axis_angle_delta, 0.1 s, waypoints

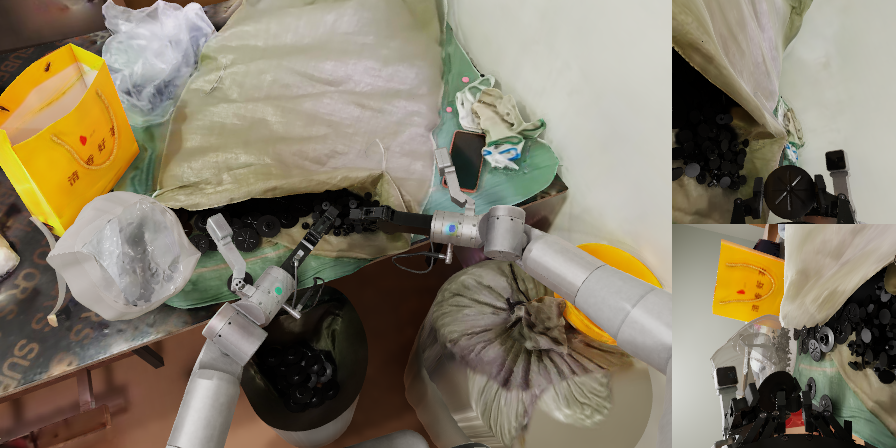R 529 -150 128, 51 84 -18, 10 -26 -96, 15. L 532 -88 135, 66 -74 -14, -14 -30 94, 50. Camera 116 19 876, 48 -15 -87, -29 -96 0

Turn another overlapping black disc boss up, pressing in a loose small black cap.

right position: 0.0 0.3 0.1; rotation: 0.94 0.33 0.05 9.0; gripper: 0.8
left position: 0.4 -0.2 -0.4; rotation: -0.96 0.15 -0.23 9.1; gripper: 0.7
